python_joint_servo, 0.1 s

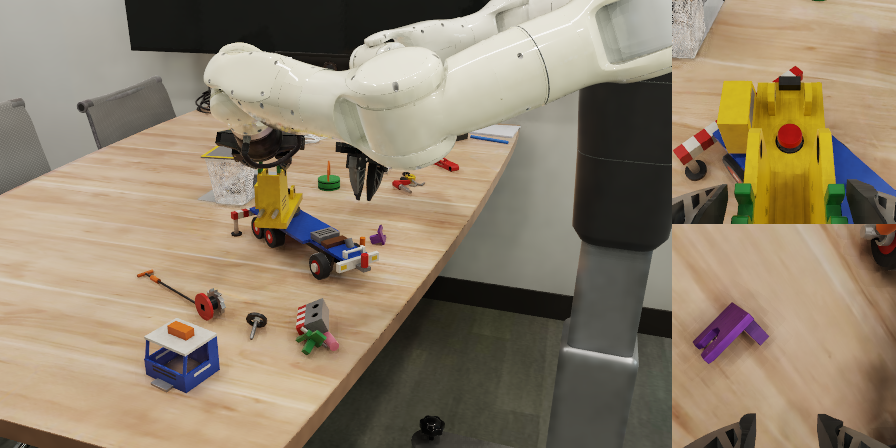R joints -17 -45 2 -91 -8 -13 66, 436 -115 92, 2 26 -97, 55 80 23, 21. L joints 22 -59 -21 -62 -33 26 -56, 565 27 175, 17 -69 -70, -97 -23 -1, 49. Camera 47 1043 529, 33 -86 -38, -93 -36 -1
right.servo_j([-0.299, -0.790, 0.028, -1.586, -0.135, -0.220, 1.151])
right.gripper.move(0.021)
left.servo_j([0.385, -1.036, -0.365, -1.075, -0.571, 0.458, -0.979])
left.gripper.move(0.049)

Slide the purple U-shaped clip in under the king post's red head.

right.servo_j([-0.294, -0.855, 0.044, -1.474, 0.004, -0.069, 1.264])
right.gripper.move(0.020)
left.gripper.move(0.048)
